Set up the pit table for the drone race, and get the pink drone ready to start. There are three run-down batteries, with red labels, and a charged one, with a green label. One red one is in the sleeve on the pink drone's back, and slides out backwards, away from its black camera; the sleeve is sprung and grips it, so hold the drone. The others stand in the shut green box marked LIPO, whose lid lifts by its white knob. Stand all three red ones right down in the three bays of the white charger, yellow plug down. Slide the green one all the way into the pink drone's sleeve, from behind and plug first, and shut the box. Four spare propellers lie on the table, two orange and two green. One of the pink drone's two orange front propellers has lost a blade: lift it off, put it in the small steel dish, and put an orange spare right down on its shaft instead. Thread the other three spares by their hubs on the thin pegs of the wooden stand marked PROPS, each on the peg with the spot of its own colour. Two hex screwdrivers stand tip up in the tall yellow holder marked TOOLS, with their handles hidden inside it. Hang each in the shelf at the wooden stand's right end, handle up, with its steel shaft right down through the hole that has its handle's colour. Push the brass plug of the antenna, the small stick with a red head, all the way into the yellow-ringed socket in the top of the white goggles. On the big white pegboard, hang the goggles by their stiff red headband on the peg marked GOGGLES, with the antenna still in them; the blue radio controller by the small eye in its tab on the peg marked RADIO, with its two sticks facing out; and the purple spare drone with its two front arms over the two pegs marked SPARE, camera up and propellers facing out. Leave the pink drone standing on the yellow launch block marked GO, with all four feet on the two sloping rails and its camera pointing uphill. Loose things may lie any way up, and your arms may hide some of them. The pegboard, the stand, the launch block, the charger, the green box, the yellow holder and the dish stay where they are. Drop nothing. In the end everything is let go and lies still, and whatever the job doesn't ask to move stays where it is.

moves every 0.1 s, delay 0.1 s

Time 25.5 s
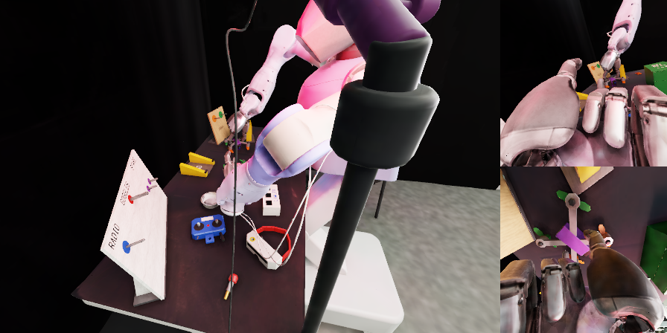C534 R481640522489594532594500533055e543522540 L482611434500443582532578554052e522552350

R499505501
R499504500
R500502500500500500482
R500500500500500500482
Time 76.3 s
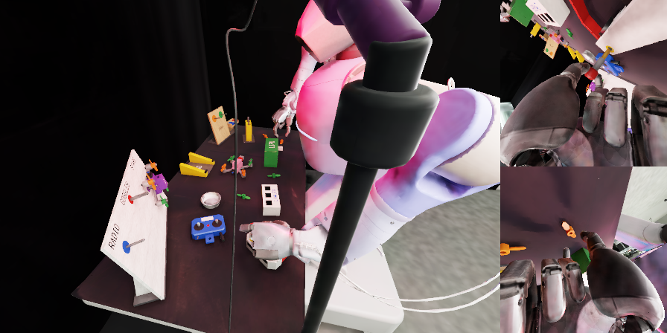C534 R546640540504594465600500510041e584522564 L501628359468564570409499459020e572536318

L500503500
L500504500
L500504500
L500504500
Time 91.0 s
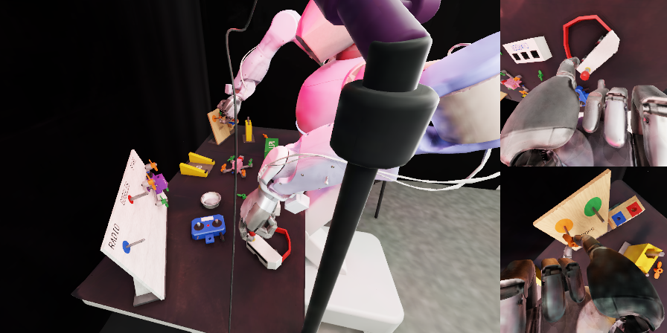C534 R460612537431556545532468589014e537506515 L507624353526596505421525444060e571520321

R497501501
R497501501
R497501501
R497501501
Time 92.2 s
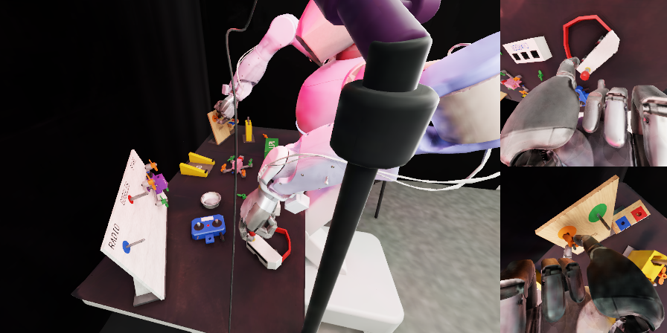C534 R456613539431556545532468589014e535509516 L507624353526596505421525444060e571520321

R497501501
R497501501
R497502501
R497502501e497504495
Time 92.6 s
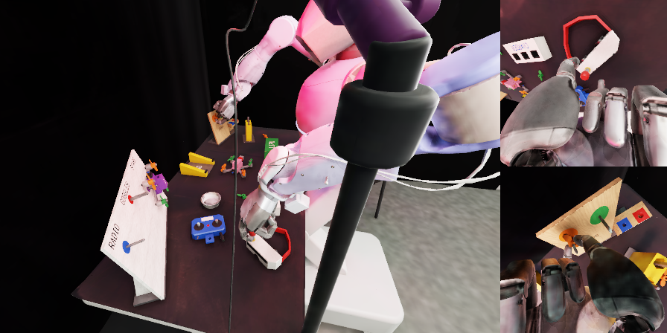C534 R454613540431556545532468589014e535511516 L507624353526596505421525444060e571520321

R497501501e497503495
hold
hold
hold
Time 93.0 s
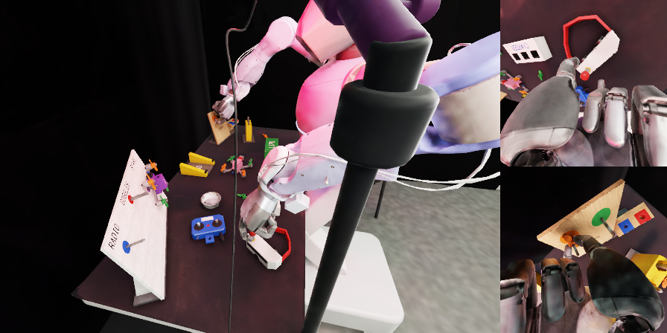C534 R453613540431556545532468589014e534511515 L507624353526596505421525444060e571520321

hold
R501500500500500500517
R501500500500500500517
R500500500500500500510
hold
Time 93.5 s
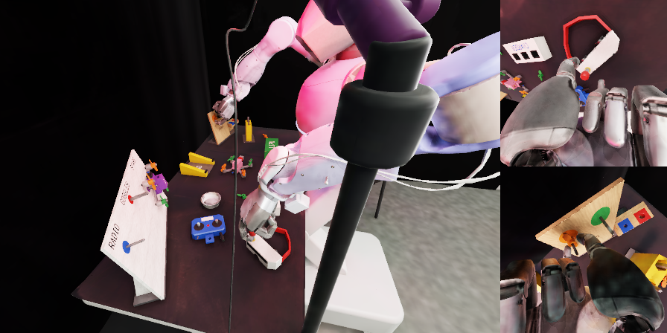C534 R454614540431556545532468589026e534511515 L507624353526596505421525444060e571521321

hold
hold
R505498497 L495499499500502498500
R509496494 L489497498501503496500
R510494493 L487497498502503496500
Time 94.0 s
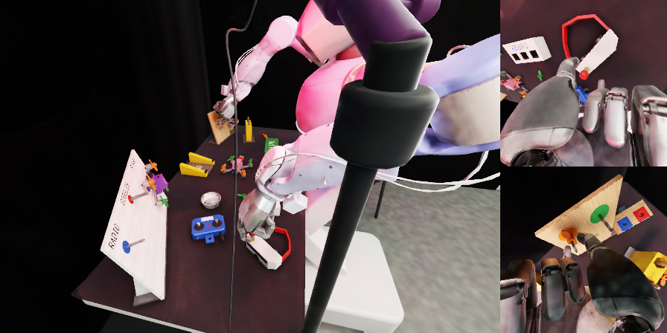C534 R456613538431557545532468589026e535509514 L504623352530595505420528447060e570523320

R510494493500500500500 L486497498502503496500
R509494494 L486497499502503496500
R506495496 L491498500502502498500e494504500
R506497495499499499500 L491498500502502498500e494504500
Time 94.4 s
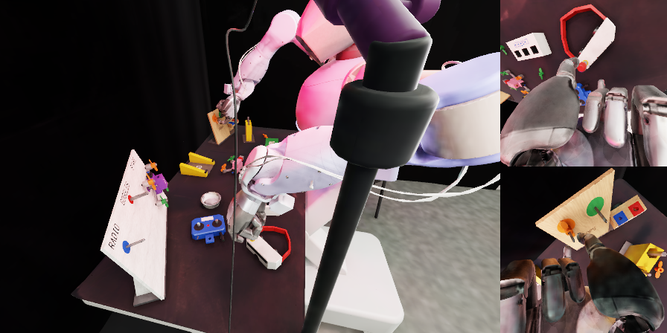C534 R460611536431557544531468590026e537505513 L499622351534594507420533450060e568528320

R507498493 L489498498502503496500
R508499491499500498500 L487498499502503496500
R507499491499500498500e505494504 L487497499502503496500
R508499491499499498500e506494506 L487497499502503496500
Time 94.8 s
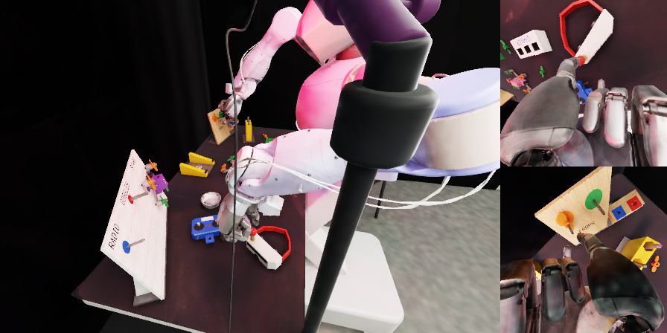C534 R464611532433560543530469590026e538502512 L494621350541591507420539455060e566533320

R508498492499499498500 L486497499502503496500
R507498492499500498500 L486497499503503496500
R505499494 L492498500502502498500
R503500496499500499505 L492498500501502498500
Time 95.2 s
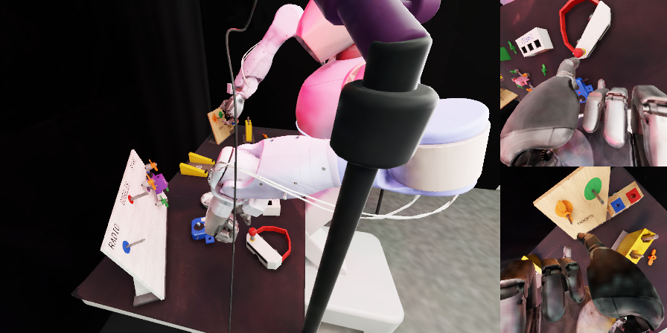C534 R466610529434563542529470591027e540501513 L489620349545589508420544459060e563542320

R503500496499499499505 L488497499502503496500
R504500495 L486497500503503496500
R504501495499500499500 L486497499502503496500
R503500495 L486497499502503496500
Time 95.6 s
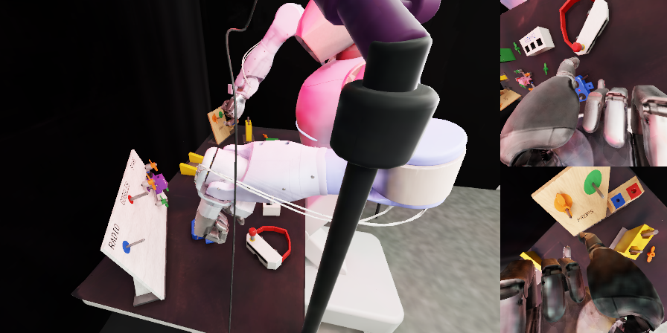C534 R468610527435564540528470591030e540500513 L484619348550586508422549463060e559548322

R504500495499500498500 L486497500502503496500
R504500495 L487497500502503496500
R502500497 L491497500502502498500
R502500497500499499500 L490497501501502498500
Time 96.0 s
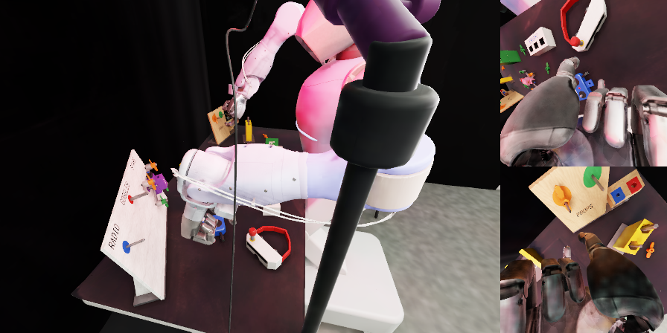C534 R469610526436566540527471592030e541499512 L479617348555583509423554467060e552550325

R503501495 L488498502500503496500
R504501494499500499500e503498504 L485496503500503496500
R504500495499500499500e503498505 L484496503500503496500
R504500496499500499500 L485497503500503496500
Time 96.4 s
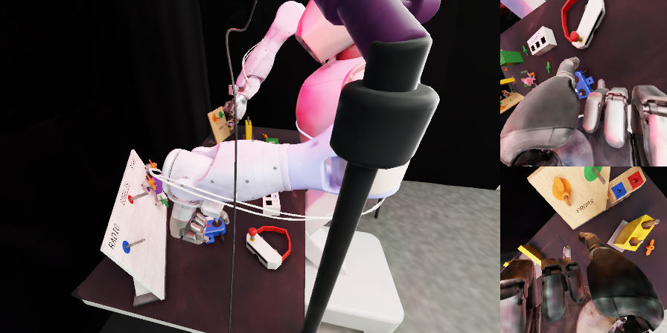C534 R471611523437567538526471592030e541498512 L473617349561579506426560470060e543545329

R503500496 L487496503500502497500
R503501496500500499500 L497500506497500500500
R503502496500499498500 L506503510495499502500
R504502495 L509505509495498502500
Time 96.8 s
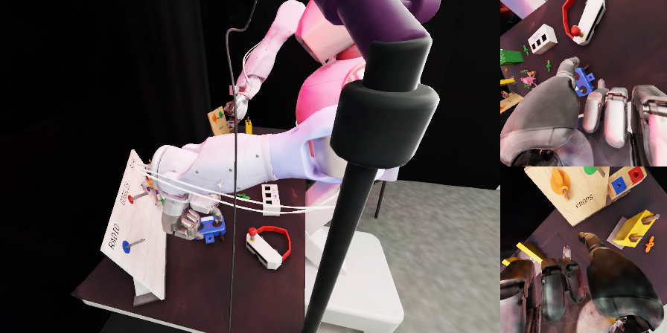C534 R472611522438569538525471593030e541498512 L472617351562579503426559468060e539542331

R504502495499500499500 L508504509495497502500
R503501496 L509504509495497502500e503491498
R503501495499500499500 L509505509495498502500e502490498
R502501497e502500506 L505502505496499502500
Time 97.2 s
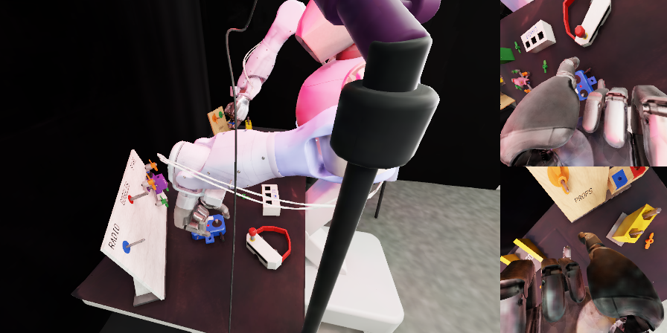C534 R474612520439570537524472593030e542498512 L476619355559581500426554461060e542541329

R502502497e502500506 L506503505497499502500
R503502497500500499500 L509504507496498502500
R503502496 L511504508495497503500
R503502495499499499500 L511504507495497503500
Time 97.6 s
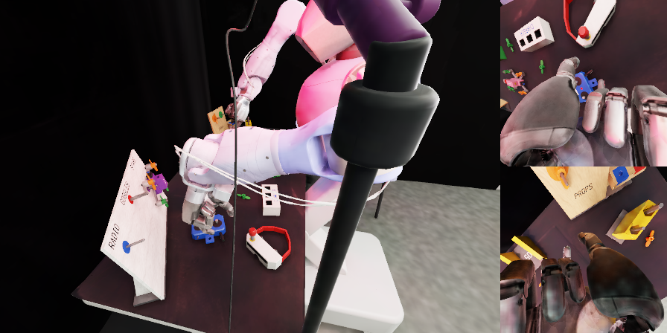C534 R475613518440571536523472593030e542498513 L480621358557582497425550456060e542537329

R503502496499499498500 L510503506496498503500
R504502495 L509502507495498504500
R503502497 L505501504496498503500e488468515
R502502497 L505500503496499503500
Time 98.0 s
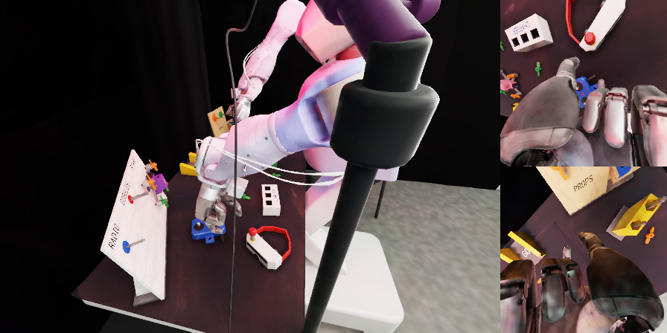C534 R477614516441573535522473594030e542498513 L484623361553585493425543450060e538522334

R502502496499500499500 L510504505496498503500
R503502496e501501505 L510504505495498504500
R504502496 L511504505495498504500
R503502496500500499500 L511504505495498504500
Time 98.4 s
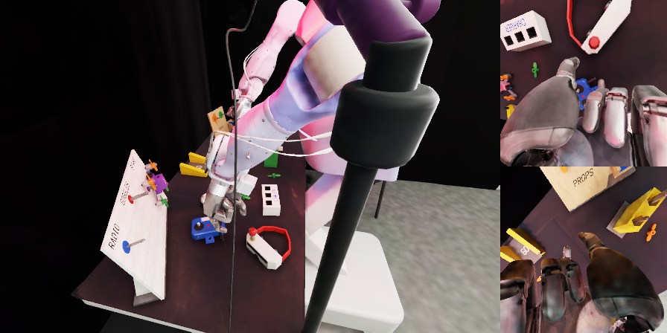C534 R478615514442574534521473594030e542498513 L489625364548587490425535445060e533512343

R502502496 L509503504496498503500e486479528
R503503496499500499500 L510504501496499503500e488483527
R503503496499500498500 L511505500495499504500
R504503495 L512506500495498505500
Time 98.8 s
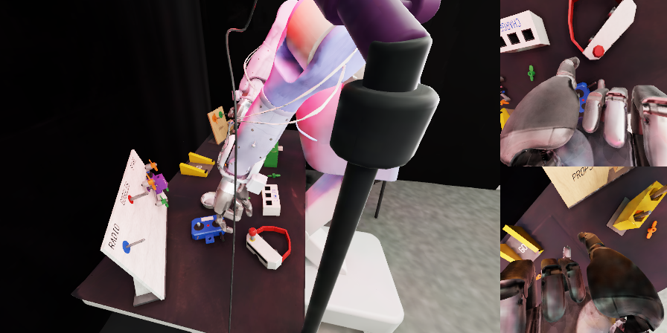C534 R480616512444576533520474594030e542498513 L494627364543589486424527440060e528505354

R504503495499499499500 L513506500496498505500e488489530
R502502497 L510504499496499504500
R502502497 L508504496497500504500
R503503496499500499500 L510505492497500504500e493497517
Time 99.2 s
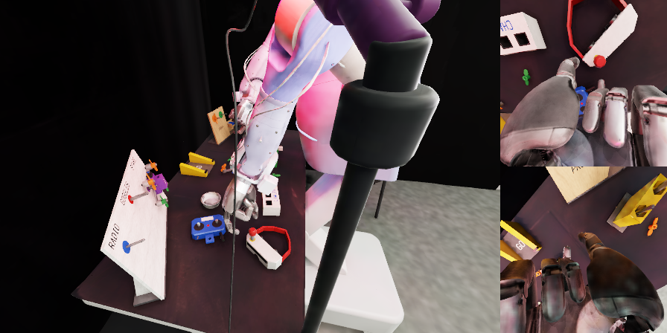C534 R481617511444576532519475595030e541499513 L498630363537591482424519438061e525503362

R503504496 L510505491497500504500e491497522
R503503495499500499500 L509505492497500504500
R503502496e501501505 L509505493498500504500
R503502497500500499500e501501506 L508504494498500503500e492502519
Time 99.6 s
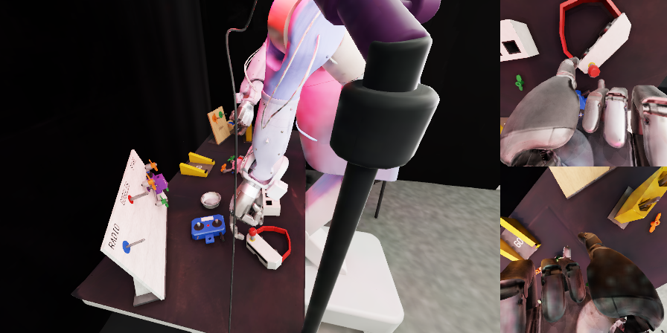C534 R482618509445577531519476595030e541499513 L501632360532592479423513437061e522503367

R502503498 L507504494498500503500e490501525
R502502498 L505503495498501503500
R502502498500500499500 L506503495498500502500
L503502497e494502518
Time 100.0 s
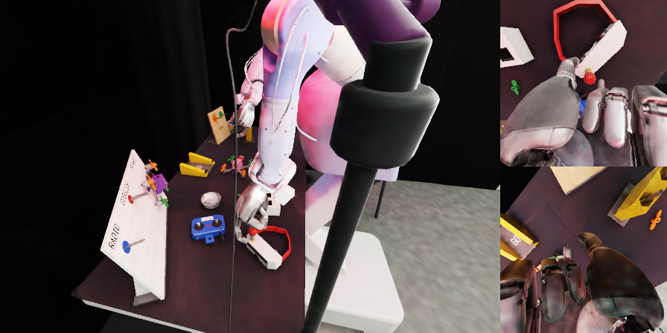C534 R483619508446578531519475595030e541499514 L504633358528593477423508437061e520504373

R500501498499500500505 L503502497499500501500e493502523
R501501498499500500505 L503501496
R502501498 L504502496500500502500
R501501498 L503502497e495505516
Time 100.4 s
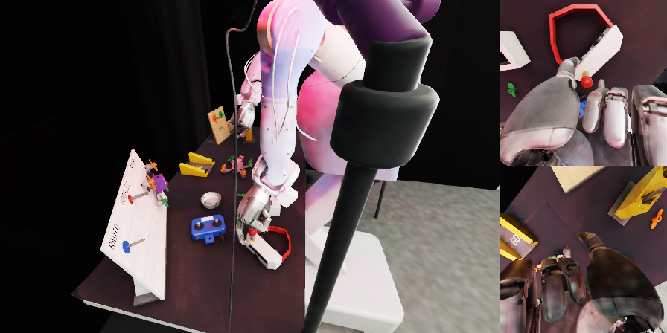C534 R484620508446579530518476595034e541500514 L505634357526594476423505436061e518505379

R500501498 L503502496499500501500e494505522
R501501499500500499500 L502501497
R501500499 L503501497499501501500
R501501499 L502501497e497505512
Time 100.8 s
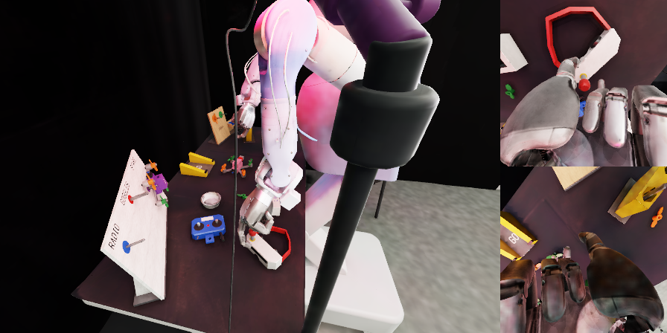C534 R484620507447579530518476595034e541500514 L506634355524594475423503437061e516507384

R501501499 L502501497499500501500e497505513
R501501499 L502501498
R500501499 L503502497500500501500
R500501499 L503502497500500502500
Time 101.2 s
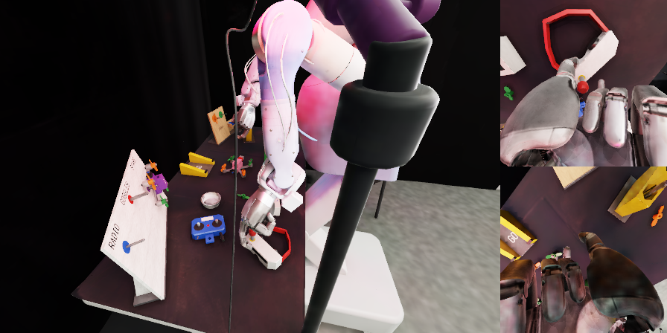C534 R485620506447579530518476595034e541500514 L507635354522594474423501437061e515509387

R500500499500499500500 L503501497e497505507
R501500499 L503501497499500501500e498505509
R501501498 L502501498
L502501498
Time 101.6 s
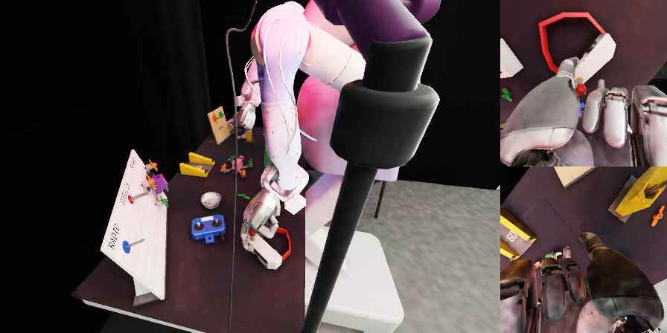C534 R485621506447580529517476596034e541500514 L508636353521594474423500437061e514510388

hold
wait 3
L501506499
L501512498
L502514498
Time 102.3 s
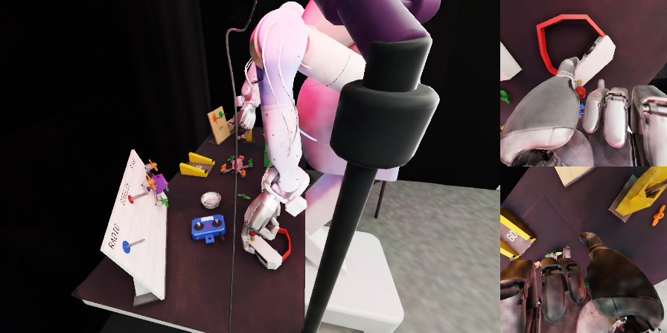C534 R485621506447579530517476596034e540500514 L508638352521594474423500437061e513513387

L502509499500499500500
L502508498
L501510498
L501509498e496511504
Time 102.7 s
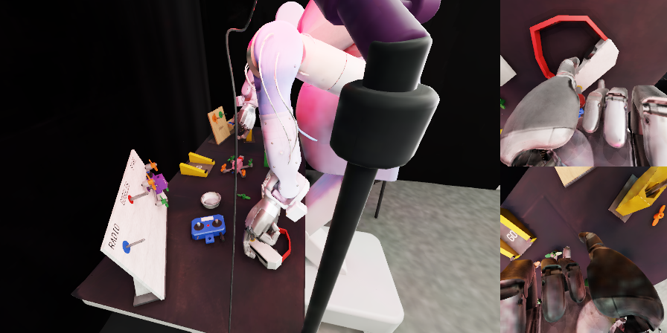C534 R485621506447579530517476596034e540500514 L509642352521594474423500436061e512517387

L501505499e498508506
L501503500
L500502500500500500486
L500501500500500500486
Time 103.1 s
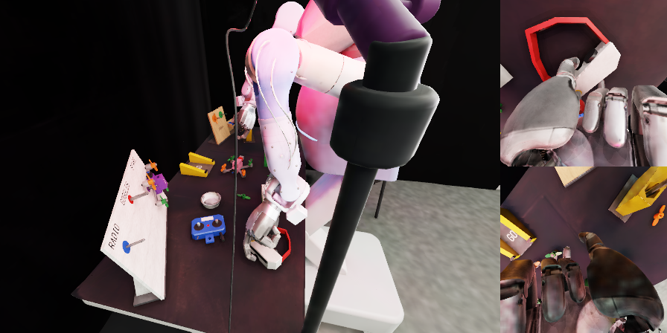C534 R485621506447579530517476596034e540500514 L509644351521594474423500436056e511519388

L500500500500500500494
hold
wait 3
L500500500500500500483
L500500500500500500483
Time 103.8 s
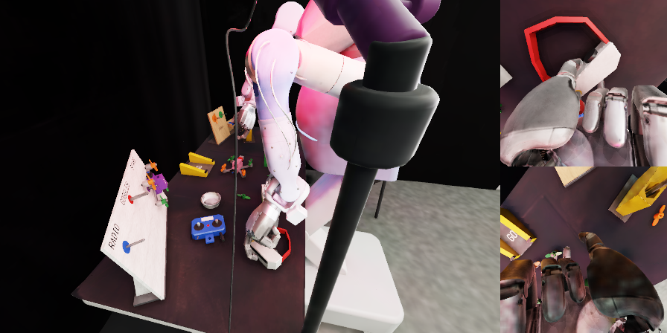C534 R485621506447579530517476596034e540500514 L509644351521594474423500436040e511519388

L500500500500500500495
L500500500500500500495
L500500500500500500495
L500490500500500500505
L500480500
L499477500
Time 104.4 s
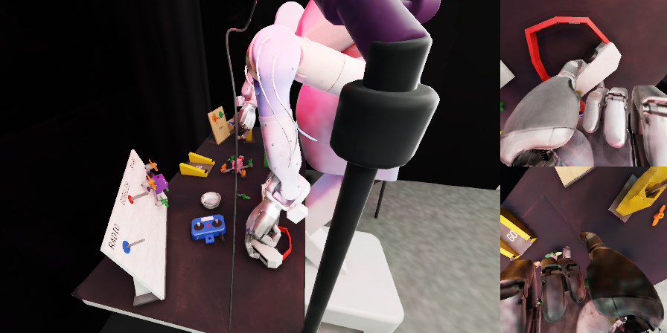C534 R485621506447579530517476596034e540500514 L509640351522594474423500436040e512516388

L499477500
L499486500
L499496500
hold
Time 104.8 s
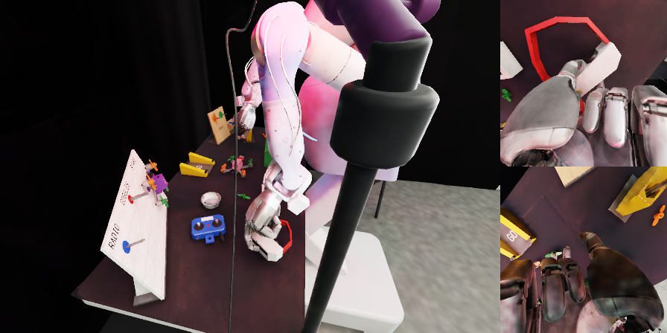C534 R485621506447579530517476596034e540500514 L509634351521594474423500436040e515509387

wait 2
R503500495499500498500 L494499501503495502500
R507500491498499497500 L489498503507490504500
R507500491499498497500 L489497503507490504500
R507500490499498498500 L490497503506490503500
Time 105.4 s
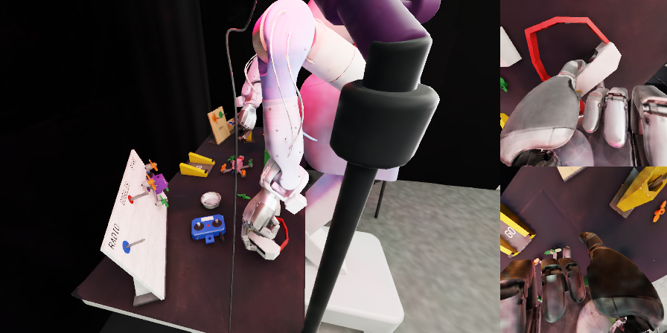C534 R487621503449581528515476596034e541499514 L506633352520596483430501428040e516506383

R508499488498499497500 L488497504507489504500
R507499490499499497500e502499506 L489497503507491504500
R507500490499498498500e502500507 L489498503507491504500
R507500490498498498500 L488497504507489504500
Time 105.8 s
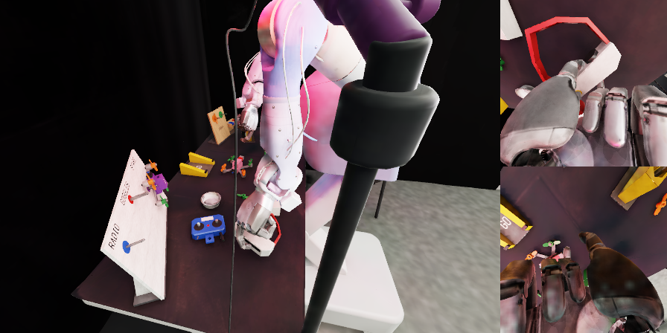C534 R490621498452584525512478597034e541499514 L501632354516599497443506418040e520503374

R506500491 L490497503506491503500
R507500491499499497500 L489498503506491503500
R508499490499499497500 L488498503508489504500
R507499490499499498500 L489497503507489504500
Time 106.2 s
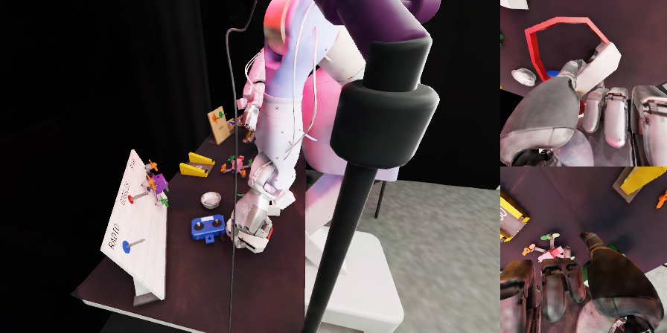C534 R493621495454586523510479597034e541499514 L496631355511599508454512412040e522502368

R507500490498498498500e501501506 L489497503507490504500
R508500489498498497500e501501508 L487497503508489504500
R507500492 L490497503506491503500
R507500491499499498500 L490497503506491503500
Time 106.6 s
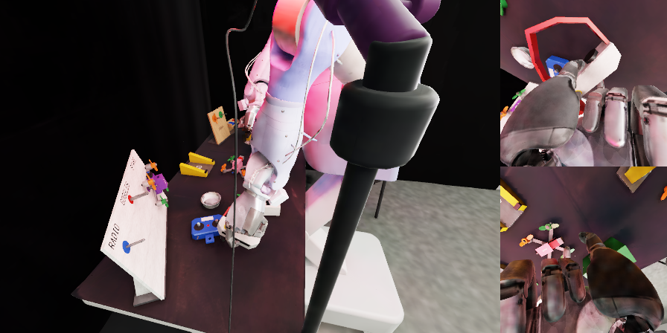C534 R497621490457588520508481598034e542498515 L491629356503598520468520407040e526502360

R507500490499499498500 L488497503507489504500
R507500491499499498500 L490498503506490504500
R507500491499498497500 L490498503506491503500
R508500489498498497500e501502506 L488497503507489504500
